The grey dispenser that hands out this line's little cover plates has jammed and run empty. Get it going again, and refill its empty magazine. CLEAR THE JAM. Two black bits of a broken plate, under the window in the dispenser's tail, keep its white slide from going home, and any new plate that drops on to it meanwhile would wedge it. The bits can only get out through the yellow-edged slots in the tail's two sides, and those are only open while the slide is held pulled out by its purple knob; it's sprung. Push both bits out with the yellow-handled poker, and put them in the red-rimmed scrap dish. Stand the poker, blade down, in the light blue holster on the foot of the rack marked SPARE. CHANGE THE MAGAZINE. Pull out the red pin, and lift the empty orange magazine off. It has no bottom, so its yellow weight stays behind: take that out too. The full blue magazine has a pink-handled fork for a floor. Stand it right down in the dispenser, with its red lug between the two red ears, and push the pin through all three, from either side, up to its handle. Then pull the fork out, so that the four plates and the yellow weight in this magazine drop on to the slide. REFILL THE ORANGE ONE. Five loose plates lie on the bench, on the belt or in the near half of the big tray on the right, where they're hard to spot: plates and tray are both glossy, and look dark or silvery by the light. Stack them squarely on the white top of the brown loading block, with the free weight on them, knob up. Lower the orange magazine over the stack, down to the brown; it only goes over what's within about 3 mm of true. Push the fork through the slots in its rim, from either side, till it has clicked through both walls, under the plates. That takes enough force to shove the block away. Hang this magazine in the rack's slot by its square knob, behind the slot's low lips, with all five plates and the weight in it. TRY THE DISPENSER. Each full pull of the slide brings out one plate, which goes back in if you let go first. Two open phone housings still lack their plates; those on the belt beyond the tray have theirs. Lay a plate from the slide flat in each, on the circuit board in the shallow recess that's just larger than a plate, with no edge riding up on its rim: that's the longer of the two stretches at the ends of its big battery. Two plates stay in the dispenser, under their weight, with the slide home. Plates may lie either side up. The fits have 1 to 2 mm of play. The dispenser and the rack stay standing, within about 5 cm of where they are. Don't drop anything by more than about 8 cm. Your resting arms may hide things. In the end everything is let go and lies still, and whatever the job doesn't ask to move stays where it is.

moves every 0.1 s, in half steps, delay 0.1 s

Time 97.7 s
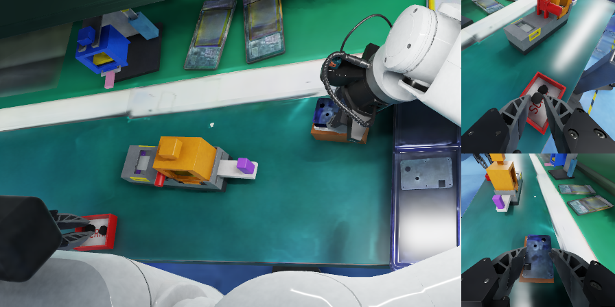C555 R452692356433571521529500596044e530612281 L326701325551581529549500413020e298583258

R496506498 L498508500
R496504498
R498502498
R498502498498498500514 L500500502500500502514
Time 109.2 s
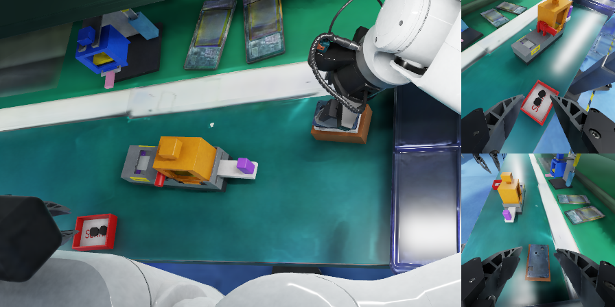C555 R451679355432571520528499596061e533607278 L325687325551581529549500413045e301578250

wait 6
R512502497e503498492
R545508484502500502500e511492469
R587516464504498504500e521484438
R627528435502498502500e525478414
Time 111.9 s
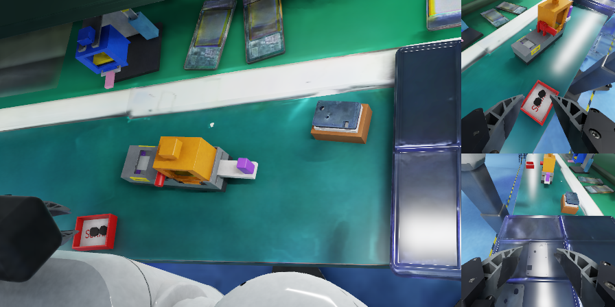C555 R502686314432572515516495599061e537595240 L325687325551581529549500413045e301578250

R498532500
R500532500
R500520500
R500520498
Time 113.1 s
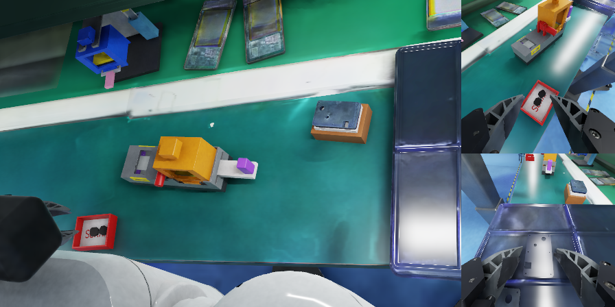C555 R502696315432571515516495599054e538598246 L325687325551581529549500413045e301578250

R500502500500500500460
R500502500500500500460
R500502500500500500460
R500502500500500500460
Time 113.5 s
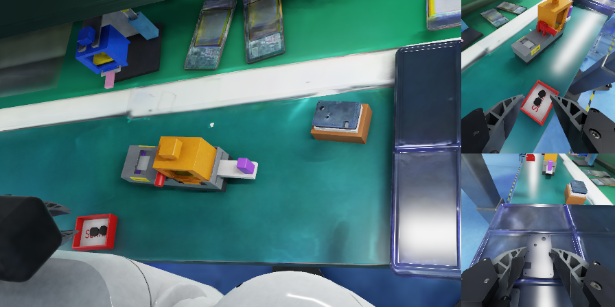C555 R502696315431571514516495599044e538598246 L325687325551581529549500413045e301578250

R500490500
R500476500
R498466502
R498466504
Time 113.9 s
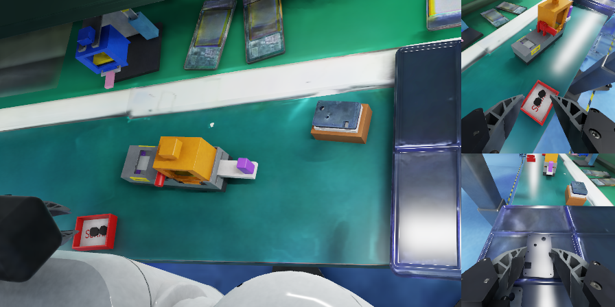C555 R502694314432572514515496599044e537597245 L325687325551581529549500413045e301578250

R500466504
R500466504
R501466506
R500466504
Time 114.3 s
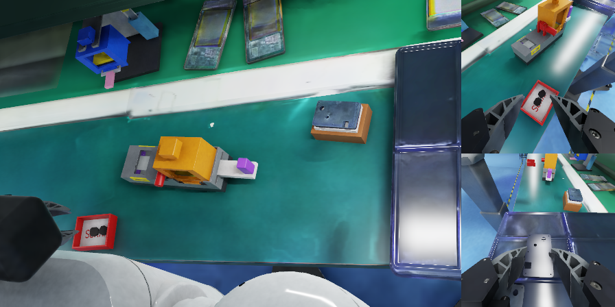C555 R502688314432572514515496599044e537595242 L325687325551581529549500413045e301578250

R500466504
R498466504
R498466504
R500468504
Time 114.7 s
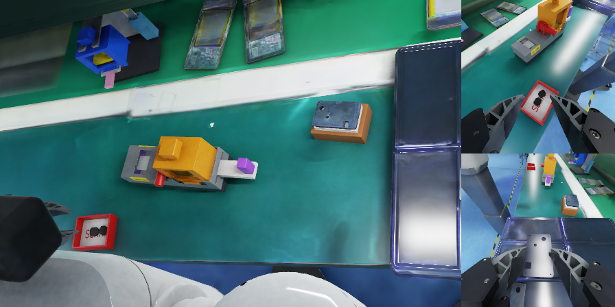C555 R502683314432572514516496599044e537594239 L325687325551581529549500413045e301578250

R500480504
R500490504
R498496502
R500496502
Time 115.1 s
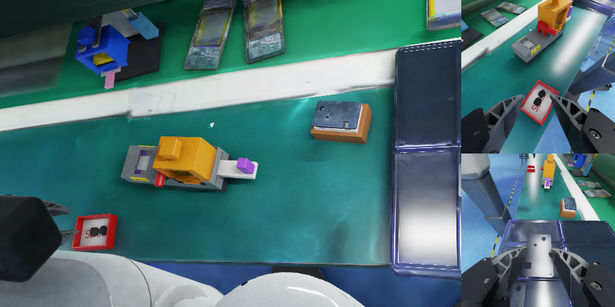C555 R502679314432571514516495599044e536594238 L325687325551581529549500413045e301578250

R500496502
R500496502
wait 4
R491502513e503504508
R464508547500504502490e507514536
R427518589501508506490e510530569
R394524614499508506490e509542600
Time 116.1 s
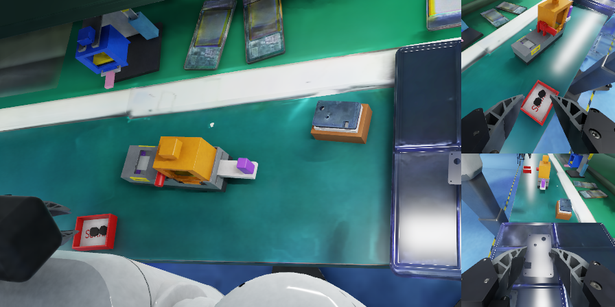C555 R497680321431571517519495598044e537595243 L325687325551581529549500413045e301578250

R370528622496508504490e501550620
R352528619496508502490e487552628
R348526602494506501490e475550625
R356522579496502500490e468544611
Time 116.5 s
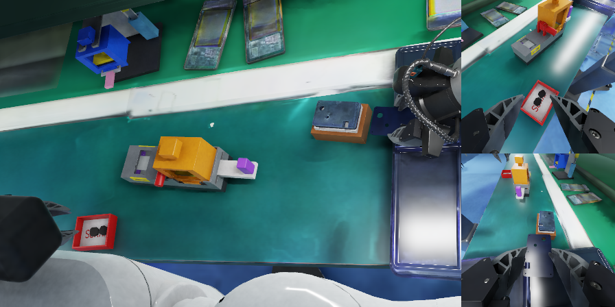C555 R471686346431570520527498596044e536604264 L325687325551581529549500413045e301578250

R384516554498500498490e468532587
R426510529e476520552
R471506511e490508521
R496504502
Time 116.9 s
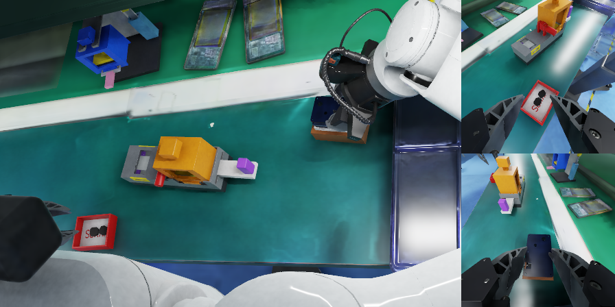C555 R452688355432571519527500596044e531610280 L325687325551581529549500413045e301578250

R502504500
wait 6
R500510500
R498520500
R498518498
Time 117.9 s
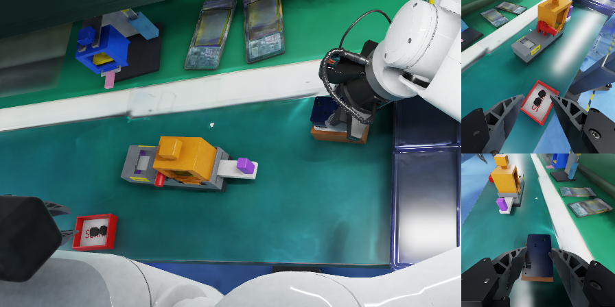C555 R451690355432571520527500596044e531611280 L325687325551581529549500413045e301578250

R498508498
hold
hold
R500500500500500502514
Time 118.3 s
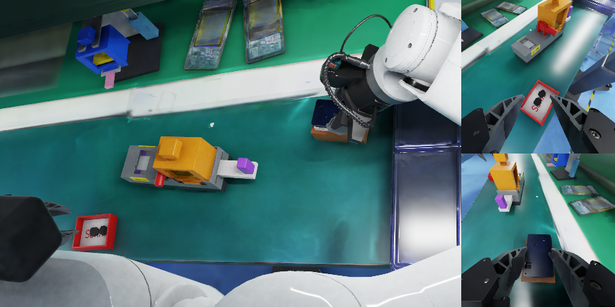C555 R451691355432571519527500596044e530611281 L325687325551581529549500413045e301578250

R500500500500500502510
R500502500500500500508
hold
hold
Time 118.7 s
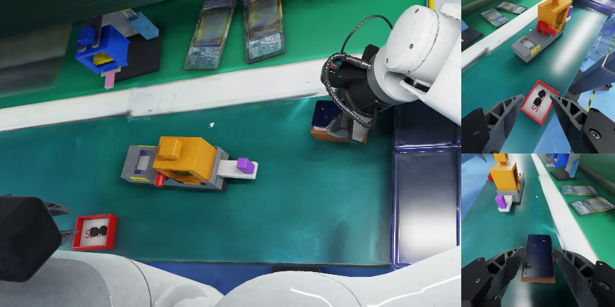C555 R451691355432570519527500596054e531611281 L325687325551581529549500413045e301578250

hold
R500488500
R500476500
R500466502
R500466502
R500466502
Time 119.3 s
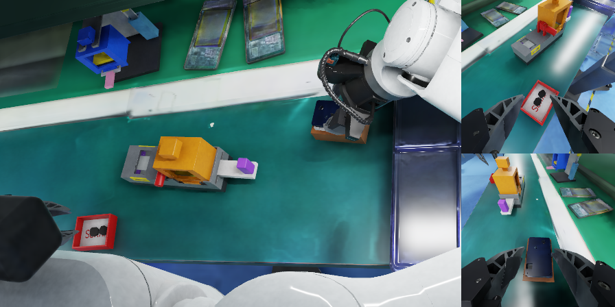C555 R451687355432571519527500596053e531610280 L325687325551581529549500413045e301578250

R500466502
R500474502
R500474502500500502508
R500470500500500500508
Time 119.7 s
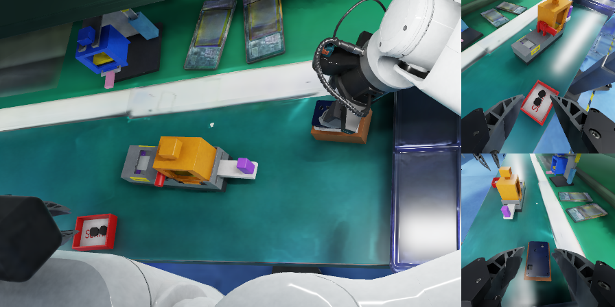C555 R451682355432571519527500596055e532608279 L325687325551581529549500413045e301578250

R500470502500500500505
R498482500
R500494502
hold
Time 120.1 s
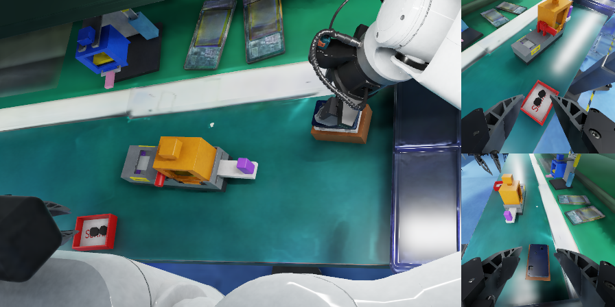C555 R451678355432570519527500596061e533607278 L325687325551581529549500413045e301578250

hold
R508500499e503498494
R532504495502500500500e509492483
R567512488504500500500e513484467
R602520477504500498500e518476452
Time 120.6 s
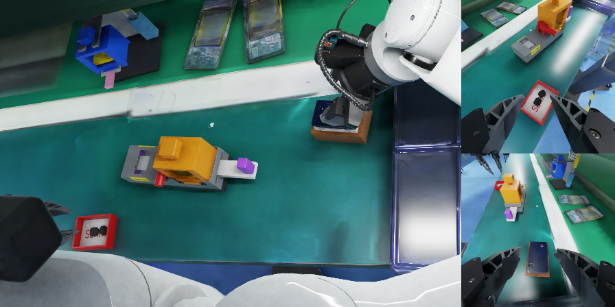C555 R457679354431570519526499596061e534605274 L325687325551581529549500413045e301578250

R627524465504500496500e519474440
R644526447504500496500e518472428
R654526426504498496500e515474418
R656526404e510476413
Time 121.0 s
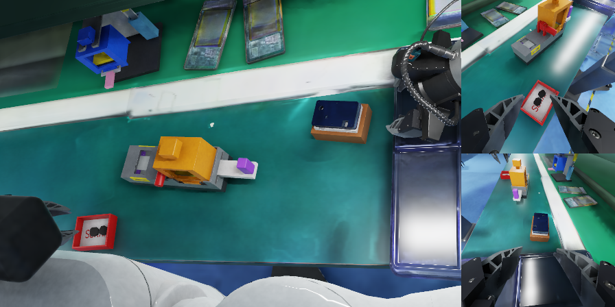C555 R484684343432570520523495597061e537600261 L325687325551581529549500413045e301578250

R649526387502498498500e504478411
R633526374500496498500e498484414
R613524370498496498500e493488418
R591524372498496498500e490492427
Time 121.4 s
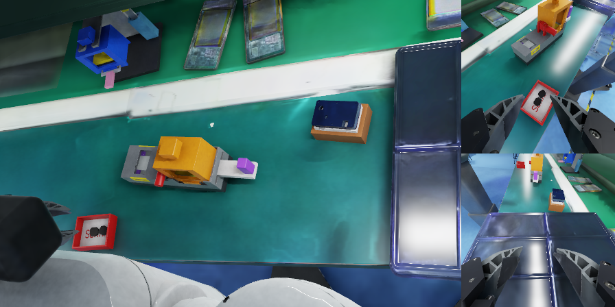C555 R507687322431570518520494598061e538597247 L325687325551581529549500413045e301578250

R568522384e488498435
R545512416500498500500e489502449
R524506450e493502470
R510502481e497500490
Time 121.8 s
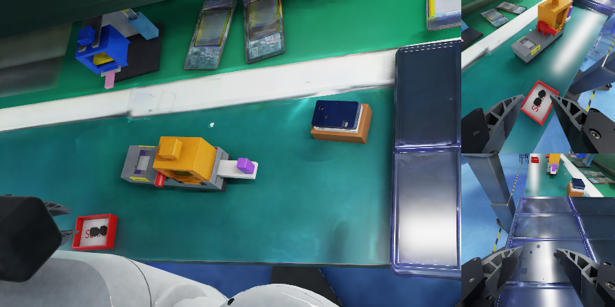C555 R520691301431571515517495598061e536597235 L325687325551581529549500413045e301578250

R501500494
R500500498
hold
hold
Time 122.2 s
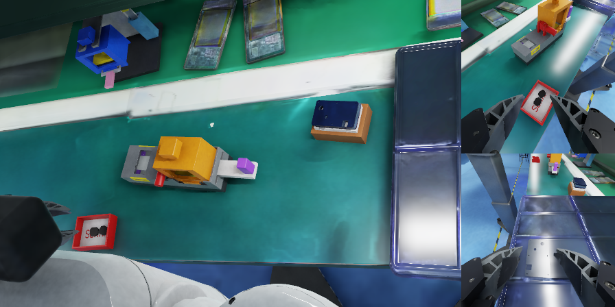C555 R520691300431571516517495598061e536597235 L325687325551581529549500413045e301578250

R500512500
R500524500
R502532496500500500500
R502522496
R500516496
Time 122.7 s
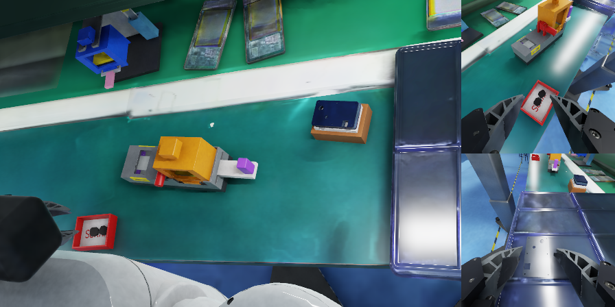C555 R520695300431571516517494598061e536597237 L325687325551581529549500413045e301578250

R500514498
R500512496
R500506498
R500502498500502500460
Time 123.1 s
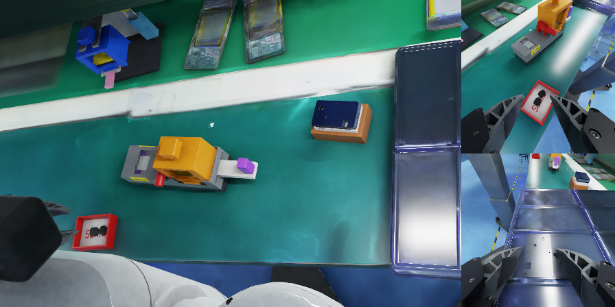C555 R520697300431571516517494598061e536597239 L325687325551581529549500413045e301578250

R500502498500502500460
R502502498498500500460
R500502498498500500460
R500502498500500500460
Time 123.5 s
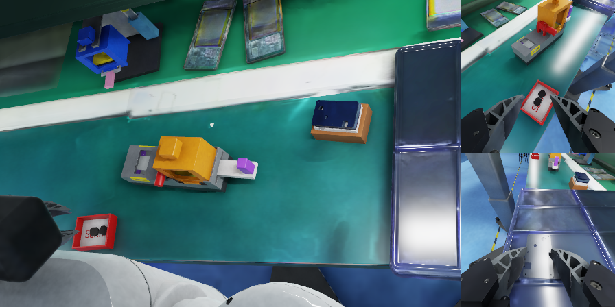C555 R520697300431571516517494598044e536597238 L325687325551581529549500413045e301578250

R500502498500500500460
R500490498
R500478498
R500468502
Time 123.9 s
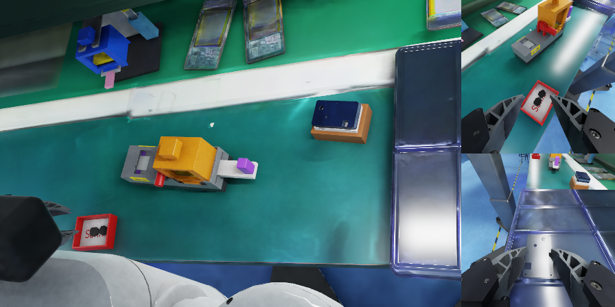C555 R520696299431571516517495598044e536597238 L325687325551581529549500413045e301578250

R501466506
R501466506
R501466506
R499466506
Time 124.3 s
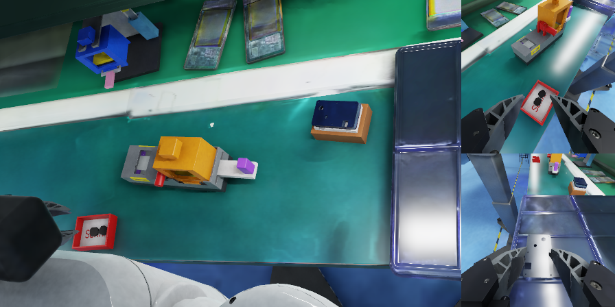C555 R521691299431571516517495598044e535596233 L325687325551581529549500413045e301578250

R499466506
R499466506
R501464506
R501464506
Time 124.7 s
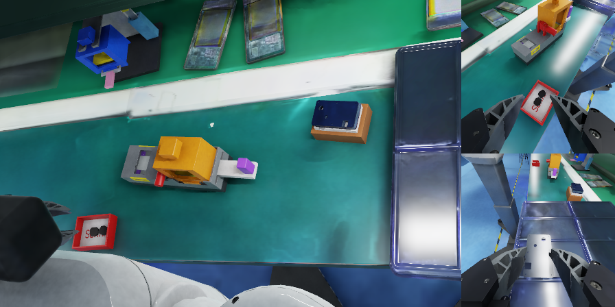C555 R520685299431571516517495598044e534596230 L325687325551581529549500413045e301578250

R501468506
R498482504
R498492504
R500496502
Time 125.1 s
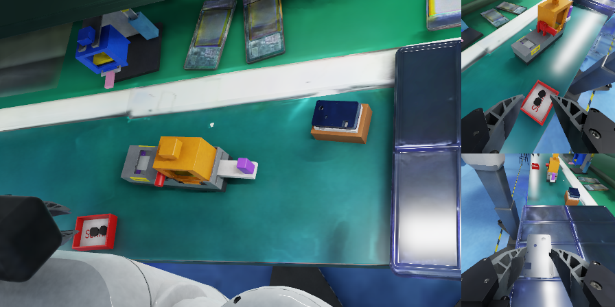C555 R521681299431571516517494598044e533596227 L325687325551581529549500413045e301578250

R500496502
R500496502
R500496502
R500496502
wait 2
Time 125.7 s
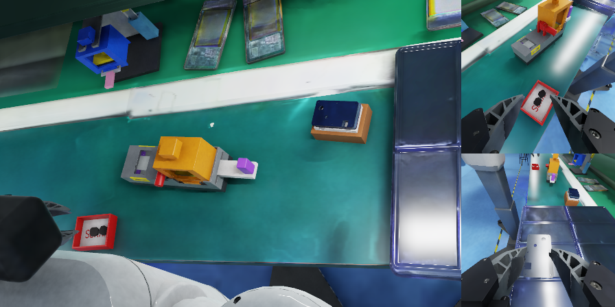C555 R521680300431571516517494598044e533596228 L325687325551581529549500413045e301578250

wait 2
R495500514e503500508
R478498552500502500490e511498531
R450500599498506500490e520496565
R417504634498504500490e524500594
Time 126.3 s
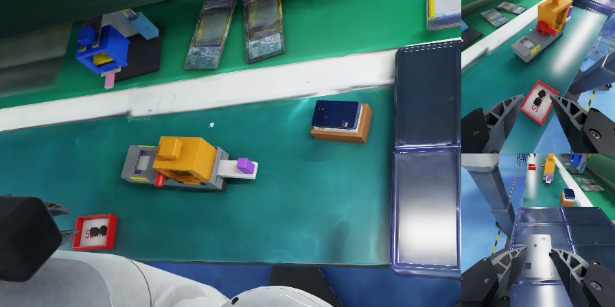C555 R518680307432571518520494598044e534596233 L325687325551581529549500413045e301578250

R383512649496502500490e520510617
R347522650496502500490e511522629
R319528636496502502490e498534635
R305528612496502502490e485544630
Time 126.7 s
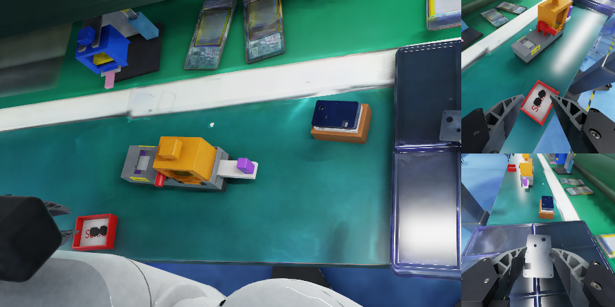C555 R490683342433572521526496596044e537600258 L325687325551581529549500413045e301578250

R306528581494502503490e474550615
R324522552494500505490e468550597
R360516530e470542571
R411510512e480528542
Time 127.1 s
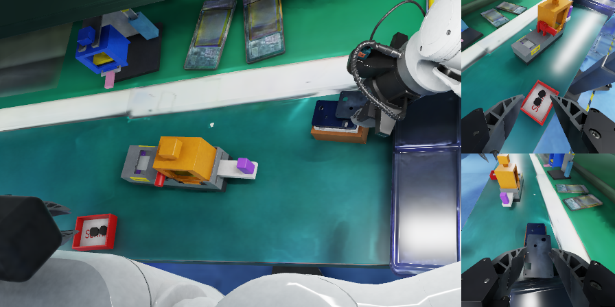C555 R456687355433571521528499596044e533607276 L325687325551581529549500413045e301578250

R462504501e491512517
R492502499
hold
hold
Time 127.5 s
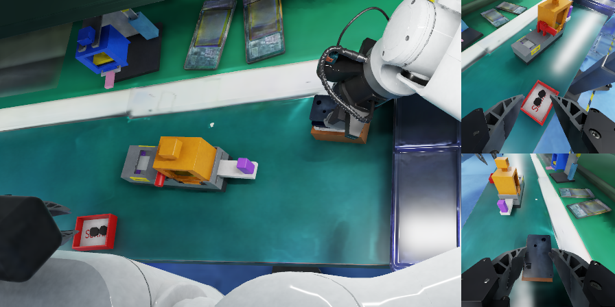C555 R451687355432571520528499596044e531610280 L325687325551581529549500413045e301578250

hold
R498512500498500502490
R498522500
R498520498
R500512496
R500504498
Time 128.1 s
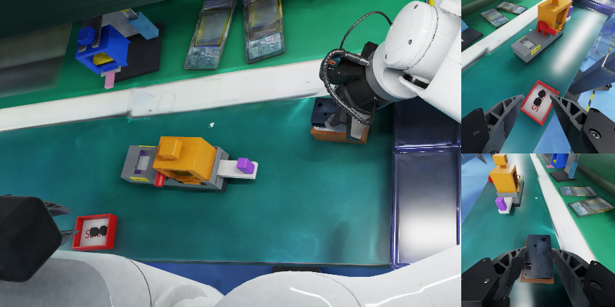C555 R451690355432570519528500596044e531611281 L325687325551581529549500413045e301578250

hold
R502502500500500500514
R502502500500500500509
R500502500500500500508
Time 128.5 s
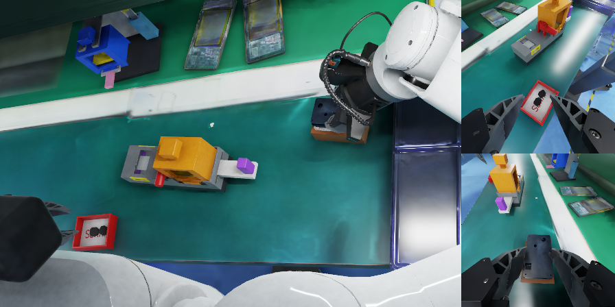C555 R451690356432570519528500596049e530611281 L325687325551581529549500413045e301578250

hold
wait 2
R500488500
R500476500
R500468500
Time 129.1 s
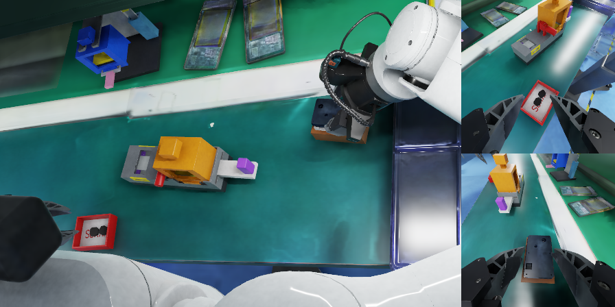C555 R451690355432570519528501596053e531611281 L325687325551581529549500413045e301578250

R500466502
R500466502
R500464502
R500472502
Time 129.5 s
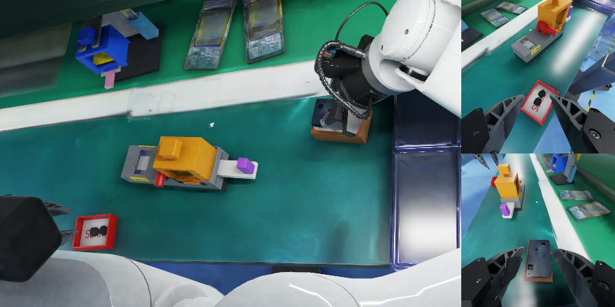C555 R451684355432570519528501596053e532609280 L325687325551581529549500413045e301578250

R500472502502500502476
R500470502500500502476
R500470502500500500486
R498480502
